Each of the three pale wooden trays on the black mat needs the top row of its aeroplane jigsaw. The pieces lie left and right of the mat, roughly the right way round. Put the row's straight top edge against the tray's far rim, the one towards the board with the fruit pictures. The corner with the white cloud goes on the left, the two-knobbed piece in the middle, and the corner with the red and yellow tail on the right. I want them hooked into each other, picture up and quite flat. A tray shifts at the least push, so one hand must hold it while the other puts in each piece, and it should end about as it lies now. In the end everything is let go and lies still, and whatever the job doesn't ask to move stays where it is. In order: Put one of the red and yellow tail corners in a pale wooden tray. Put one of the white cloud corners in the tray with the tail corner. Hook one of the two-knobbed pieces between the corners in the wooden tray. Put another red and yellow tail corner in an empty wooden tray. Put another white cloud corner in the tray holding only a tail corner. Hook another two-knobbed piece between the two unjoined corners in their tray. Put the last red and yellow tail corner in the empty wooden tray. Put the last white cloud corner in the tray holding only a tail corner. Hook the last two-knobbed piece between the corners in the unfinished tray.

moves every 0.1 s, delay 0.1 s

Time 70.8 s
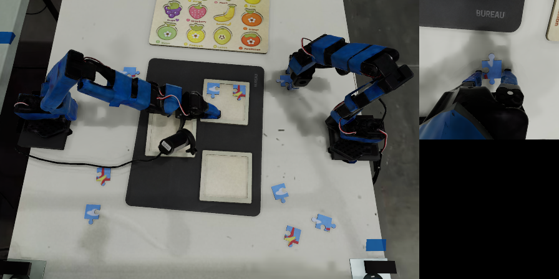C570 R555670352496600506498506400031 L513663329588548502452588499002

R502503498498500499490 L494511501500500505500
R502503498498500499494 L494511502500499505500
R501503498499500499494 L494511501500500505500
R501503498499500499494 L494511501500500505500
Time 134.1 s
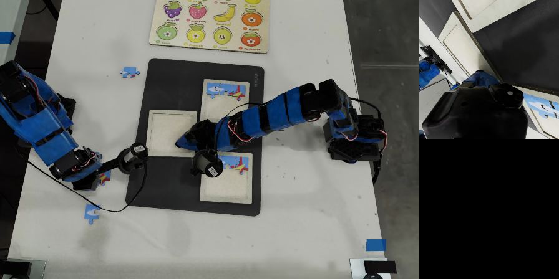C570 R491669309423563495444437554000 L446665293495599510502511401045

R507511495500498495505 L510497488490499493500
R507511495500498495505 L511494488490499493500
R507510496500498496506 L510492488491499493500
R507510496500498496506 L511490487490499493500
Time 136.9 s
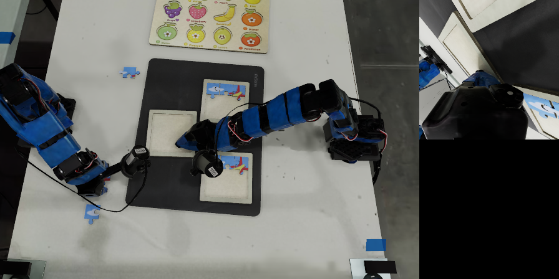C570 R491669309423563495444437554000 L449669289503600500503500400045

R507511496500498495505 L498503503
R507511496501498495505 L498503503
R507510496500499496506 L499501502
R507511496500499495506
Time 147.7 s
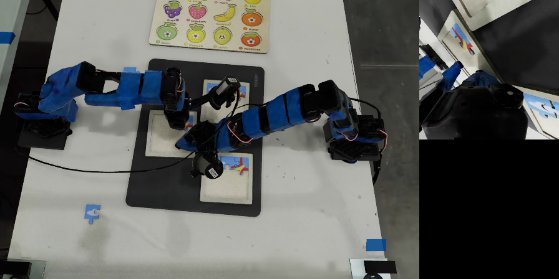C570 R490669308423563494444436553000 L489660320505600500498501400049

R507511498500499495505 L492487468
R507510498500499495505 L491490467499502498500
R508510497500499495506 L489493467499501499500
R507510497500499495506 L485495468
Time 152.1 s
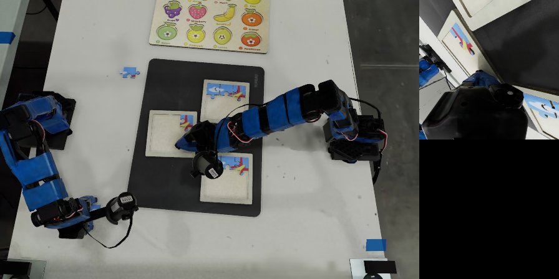C570 R490669308423563494444436553000 L444668270502600501496501400047

R507510497500499496505 L500504501501500500483
R508511498500499495505 L500502501501500501483
R508511498500499495506 L499503501501500501489
R507510498500499495506 L499503502502500501494
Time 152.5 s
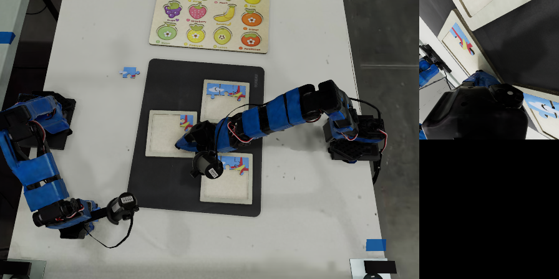C570 R490669308423563494444436553000 L444669270503600500496501400036

R507510498500499495505 L500503502502500501494
R508511497500499495505 L500503502502500501494
R508511498500499495506 L500498501501500500504
R508511498500499495506 L500493500500500500500
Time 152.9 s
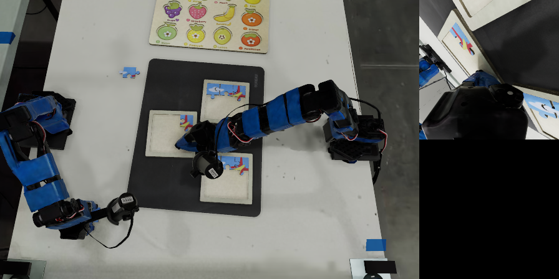C570 R490669308423563494444436553000 L444669269503600500496500400036

R508511498500499495505 L501489499
R507510498500499495505 L501486498
R507510498500499495506 L513481502
R507510498500499495506 L523479510
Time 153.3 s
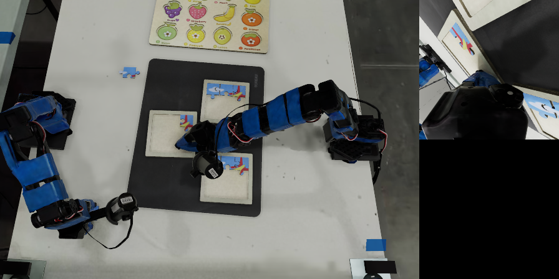C570 R490669308423563494444436553000 L444667270501600503496504400036

R508511498500499495505 L530482517
R508511498500499495505 L533485520497498499500
R508511498500499495506 L530488520
R508511497500499495506 L527490523
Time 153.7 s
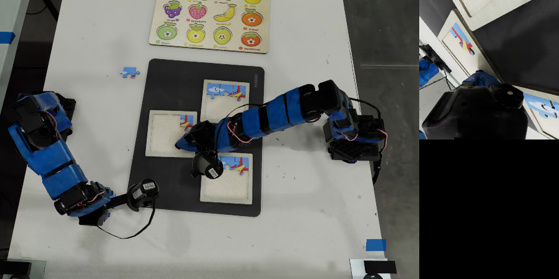C570 R490669308423563494444436553000 L456663278500600503496503400036

R507510497500499495505 L527490525
R507510498500499495505 L526490525498498499500
R508511498500499495506 L524492527
R508511497500499495506 L524492529497499498500
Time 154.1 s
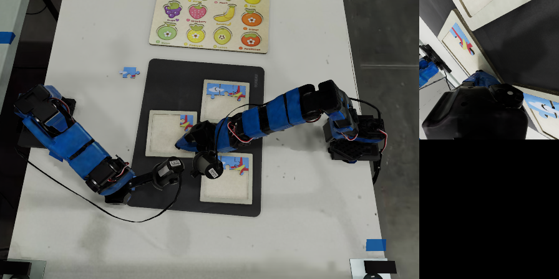C570 R490669308423563494444436553000 L465663288499600504496504400036

R507510498500499495505 L523492527497499497500
R507510498500499495505 L521493529497498497500
R507510498500499495506 L519494532498498497500
R507510498500499495506 L517494532498498497500
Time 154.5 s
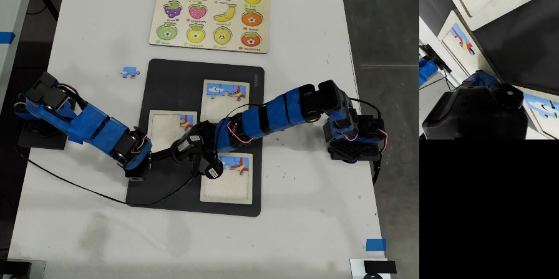C570 R490669308423563494444436553000 L471663298498600503496503400036

R508511497500499495505 L515494533498499497500
R508511498500499495505 L513495534498499496500
R507510498500499495506 L511495532498498496500
R508511498500499495506 L508494520499498496500
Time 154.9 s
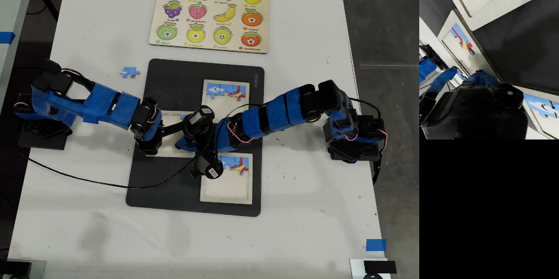C570 R490669308423563494444436553000 L476663311497600502496502400036

R508511497500499495505 L507496516499499496500
R508511498500499495505 L506497517499500496500
R508511498500499495506 L505497518499499497500
R508511498500499495506 L504497514499499497500
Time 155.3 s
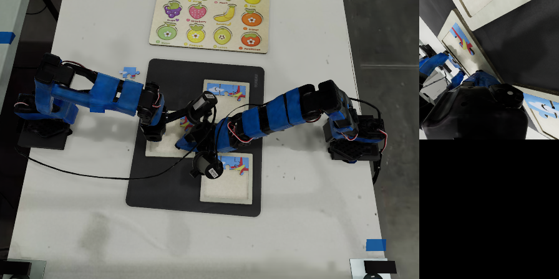C570 R490669308423563494444436553000 L477664318498600502497502400036

R508511498500499495505 L504496510499499496500
R508511498500499495505 L504497506500500497500
R507510498500499495506 L503499503
R508511497500499495506 L503501503
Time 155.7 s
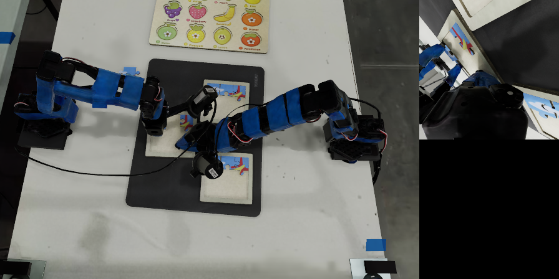C570 R490669308423563494444436553000 L477665320498600501498501400036

R508511497500499495505 L502502503500500499500
R508511498500499495505 L503499502
R507510498500499495506 L503499502
R508511498500499495506 L503499502
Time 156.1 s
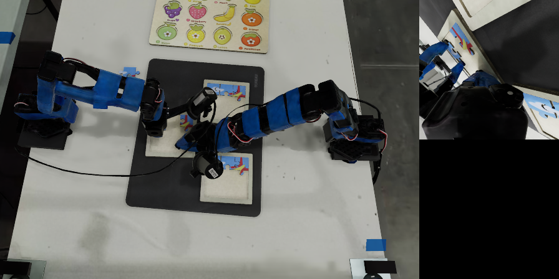C570 R490669308423563494444436553000 L477667320497600501498501400036

R508511498500499495505 L503499502
R508511497500499495505 L504498503
R507510498500499495506 L504497502
R508511498500499495506 L503498502
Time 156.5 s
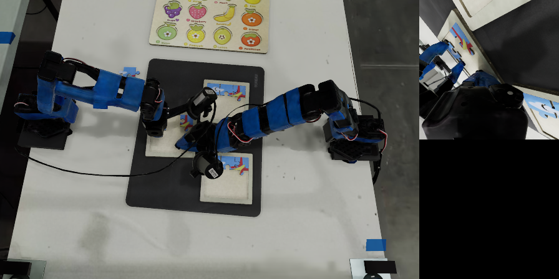C570 R490669308423563494444436553000 L477667320498600501498501400036

R507510498500499495505 L502498503
R508511498500499495505 L503498503
R508510497500499495506 L503498502
R507510497500499495506 L501499502
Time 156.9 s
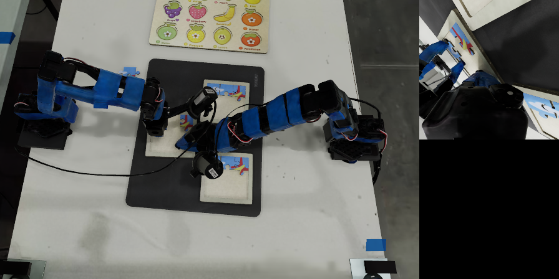C570 R490669308423563494444436553000 L478667321499600501497501400036

R507511498500499495505 L501498501
R508510498500499495505
R508510498500499495506
R507510498500499495506 L500499500500500499514
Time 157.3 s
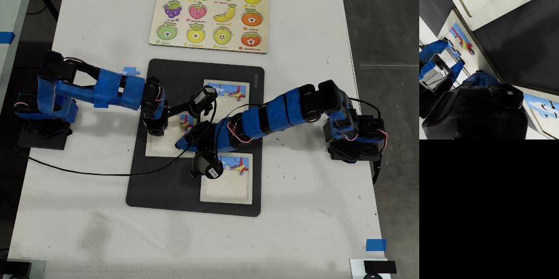C570 R490669308423563494444436553000 L478667321499600501498501400036

R508511498500499495505 L500499500500500499507
R508511498500499495505
R507510497500499495506
R508511498500499495506
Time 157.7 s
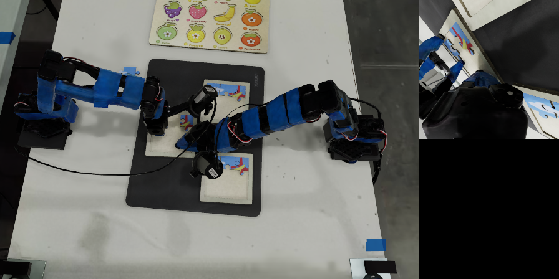C570 R490669308423563494444436553000 L478667321500600501498501400044

R508510497500499495505
R508510497500499495505
R507510498500499495506 L506499502500500500519
R508511498500499495506 L512497504500501500519
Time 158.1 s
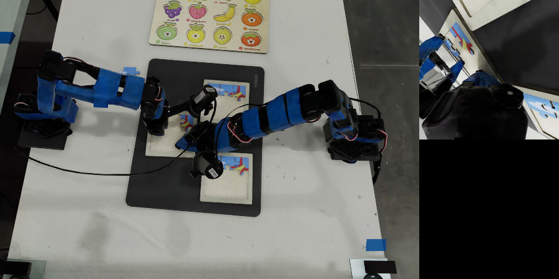C570 R490669308423563494444436553000 L479667321501600501498501400047

R507510498500499495505 L509502504500500500512
R508511498500499495505 L502511503
R508510498500499495506 L500507502
R507510498500499495506 L501499502500500499500
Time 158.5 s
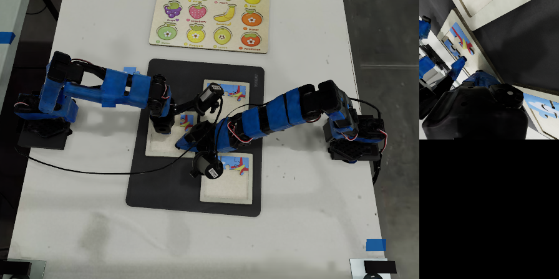C570 R490669308423563494444436553000 L482668322502600501497501400062

R508511498500499495505 L495499505
R507510498500499495505 L491499509
R508510497500499495506 L490501509
R508511498500499495506 L493500507
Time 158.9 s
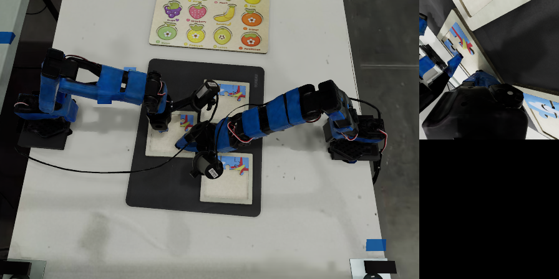C570 R490669308423563494444436553000 L480668324503600501497501400062

R508511498500499495505 L496500506500500501500
R508510498500499495505 L499502505500500503500
R507510498500499495506 L500501503
R507510498500499495506 L498502503
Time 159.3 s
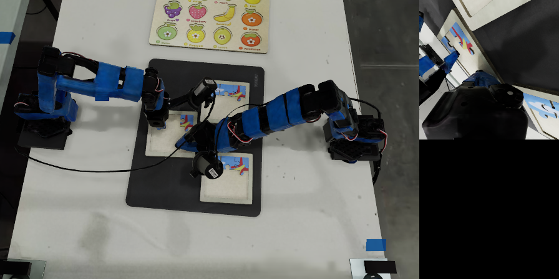C570 R490669308423563494444436553000 L479668326503600501495501400062

R507510498500499495505 L499500497
R507510499500499495505 L500498492
R508510498500499495506 L500498492
R507510498500499495506 L501489494500500500500
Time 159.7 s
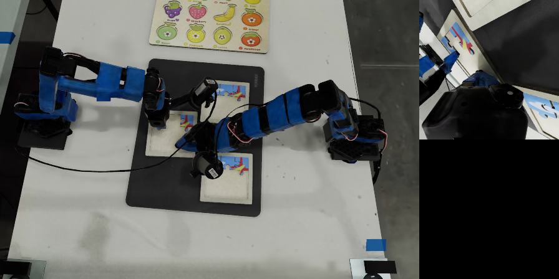C570 R490669308423563494444436553000 L479667325501600501497501400062

R507510498500499495505 L501481496500500499500
R508510497500499495505 L501486497
R507510498500499495506 L502493497
R507510498500499495506 L500497497
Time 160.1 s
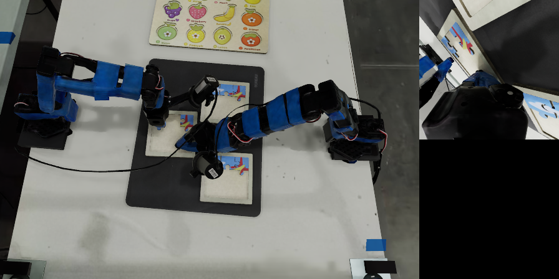C570 R490669308423563494444436553000 L479664325501600501496501400062

R508510498500499495505 L500497498
R508511498500499495505 L501497497
R507510498500499495506 L501497497
R507510498500499495506 L500498498
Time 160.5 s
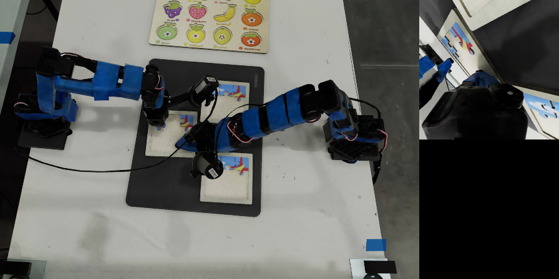C570 R490669308423563494444436553000 L479663324501600501497501400062

R507510498500499495505
R507510498500499495505
R508511497500499495506
R508511497500499495506
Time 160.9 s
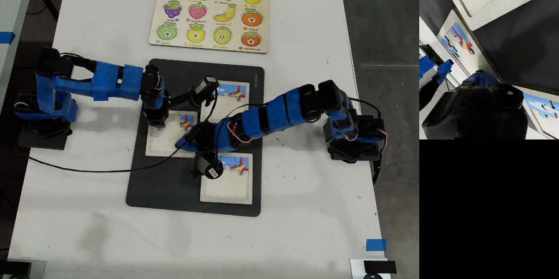C570 R490669308423563494444436553000 L479663324501600501497501400062

R508510498500499495505 L496495512500500500474
R508511498500499495505 L492490524500500500474
R508511498500499495506 L488492533500499499484
R507510498500499495506 L486495536500498498500
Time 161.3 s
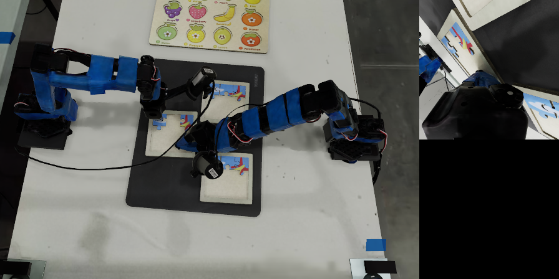C570 R490669308423563494444436553000 L477660329502600501496501400038

R507510498500499495505 L488497531500498497500
R508511498500499495505 L487498529501499496500
R508511498500499495506 L481499531
R507510498500499495506 L482500529501498498500
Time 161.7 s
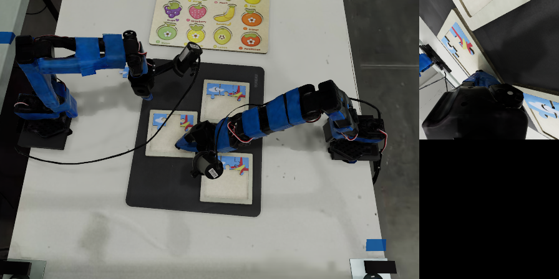C570 R490669308423563494444436553000 L470659341503600501495501400037

R507510498500499496505 L479501527501498497500
R507510498500499495505 L477502525502499497500
R508510498500499495506 L478502522502498498500
R508511498500499495506 L486502514
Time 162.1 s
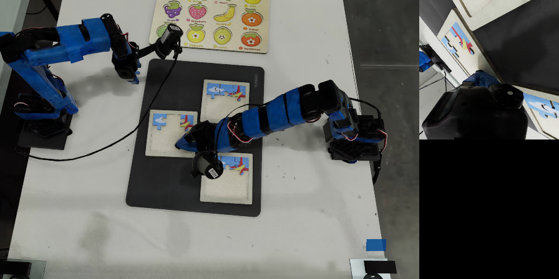C570 R490669308423563494444436553000 L462660351505600502496502400037

R507510498500499495505 L489503511
R507510498500499495505 L488505511502500499500
R507510498500499495506 L488506510
R508511498500499495506 L490505508
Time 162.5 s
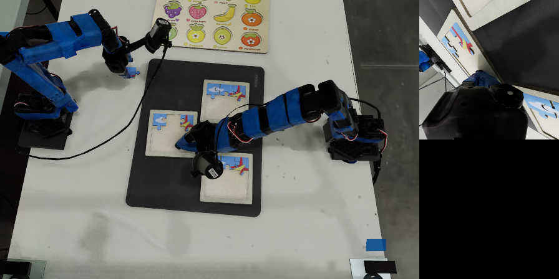C570 R490669308423563494444436553000 L456661355506600504496504400037

R508511497500499495505 L493503506
R507510498500499495505 L497504504
R508510498500499495506 L499506503
R507510498500499495506 L498508502
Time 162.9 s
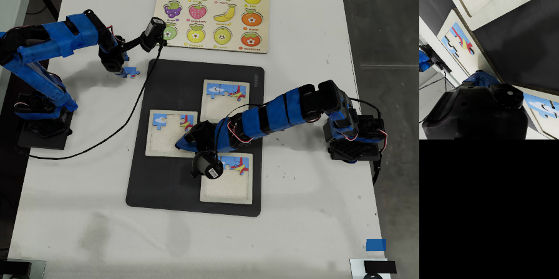C570 R490669308423563494444436553000 L455663356507600504497505400037

R508511498500499495505 L497509501
R508511498500499495505 L497509501499500501500
R507510498500499495506 L497506501
R508510498500499495506 L498504501
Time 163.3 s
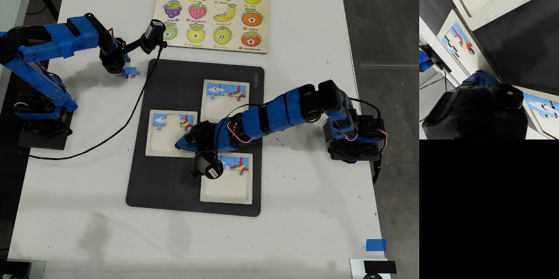C570 R490669308423563494444436553000 L455664356508600505497506400037

R508511498500499495505 L498503501
R508511498500499495505 L498503501
R507510498500499495506 L498502501
R507510498500499495506 L499502502
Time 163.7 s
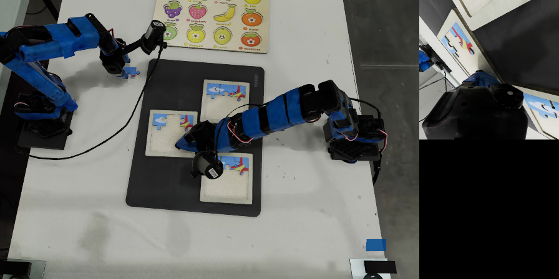C570 R490669308423563494444436553000 L455665356508600505497505400037

R508511498500499495505 L499502501
R508511498500499495505
R508510498500499495506
R507510498500499496506
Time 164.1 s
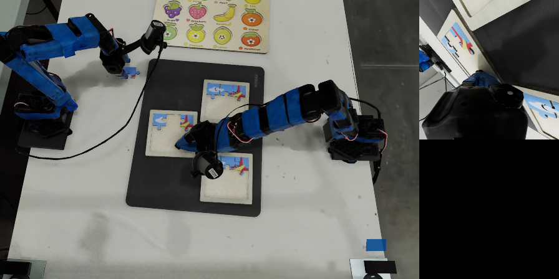C570 R490669308423563494444436553000 L455665357507600505497505400037

R508511498500499495505
R508510498500499495505 L498507499
R507510498500499495506 L497514499
R508511499500500495506 L497513499
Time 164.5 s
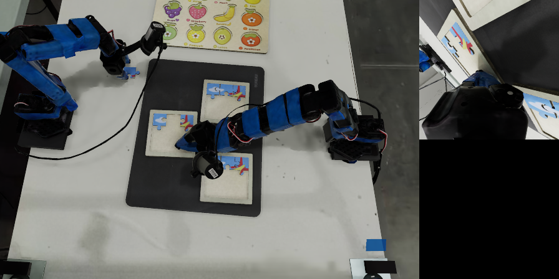C570 R490669308423563494444436553000 L455667357508600505497506400037

R508511498500499495505 L499510499
R508510497500499495505 L500505499500500500483
R508510497500499495506 L498505498499500501483
R507510498500499495506 L497505497498500502490
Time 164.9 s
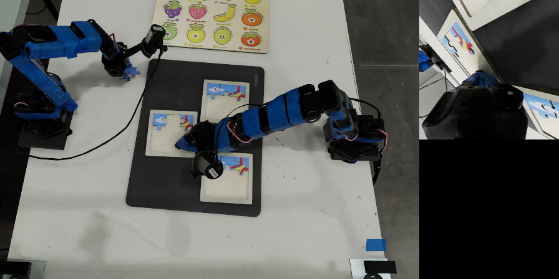C570 R490669308423563494444436553000 L455669358510599507497508400029

R508511498500499495505 L496504495497500503494
R508511498500499495505 L495505495497500503494
R507510498500499495506 L496505495497500503494
R508510498500499495506 L497500496498500502504
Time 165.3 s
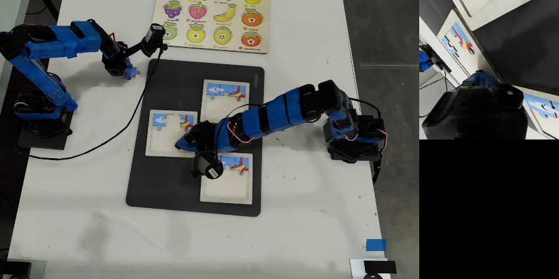C570 R490669308423563494444436553000 L455669358511599508497508400027

R508511498500499495505 L499495498
R508511498500499495505 L499491499
R508511498500499495506 L501487500
R507510498500499495506 L512482497
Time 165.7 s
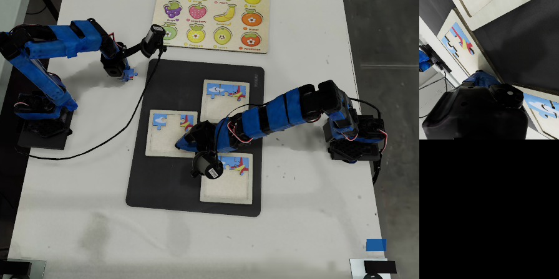C570 R490669308423563494444436553000 L454669356506600504497504400027

R507510498500499495505 L522477492501501499500
R508511498500499495505 L531480486501502497500
R508511498500499495506 L534487482501501497500
R507510498500499495506 L531490479
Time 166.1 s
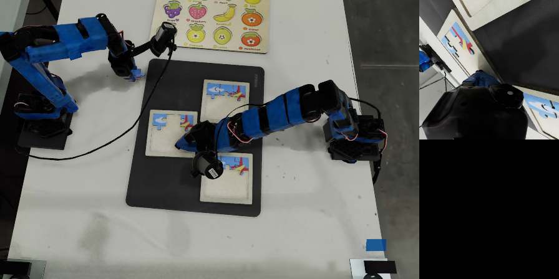C570 R490669308423563494444436553000 L461663352505600502497503400027

R508510498500499495505 L529493476
R508511498500499495505 L528495473500502499500
R508511498500499495506 L526495473
R507510498500499495506 L524496471
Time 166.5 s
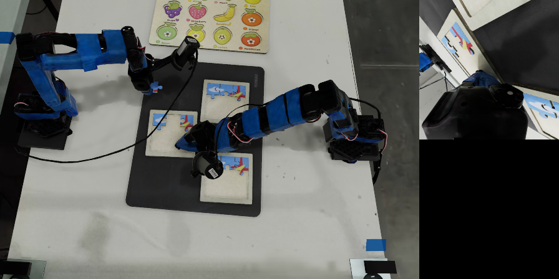C570 R490669308423563494444436553000 L472662343504600501497501400027

R507510498500499495505 L521498469
R508510498500499495505 L518498471500502499500
R507510498500499495506 L513497479
R508511498500499495506 L510498483
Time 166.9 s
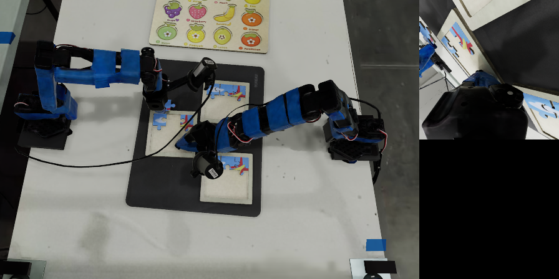C570 R490669308423563494444436553000 L479662332503600501496501400027

R508511498500499495505 L509499483
R507510498500499495505 L508499484
R508510498500499495506 L507498487
R508511498500499495506 L506497489
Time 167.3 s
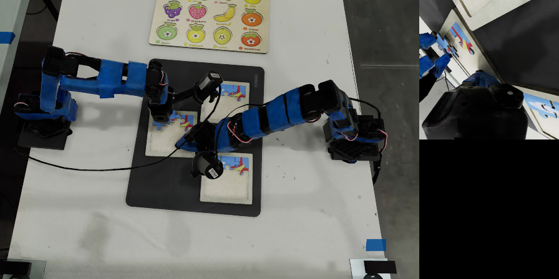C570 R490669308423563494444436553000 L481664326503600501496501400027

R508511498500499495505 L505498493
R508510498500499495505 L504500496
R508510498500499495506 L504502497
R508511498500499495506 L504500497
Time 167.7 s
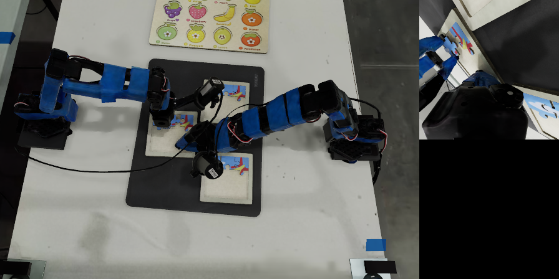C570 R490669308423563494444436553000 L482666325503600501495501400027

R508511498500499495505 L503499498
R507510498500499495505 L503499497
R507510498500499495506 L503499497
R507510498500499496506 L503498498
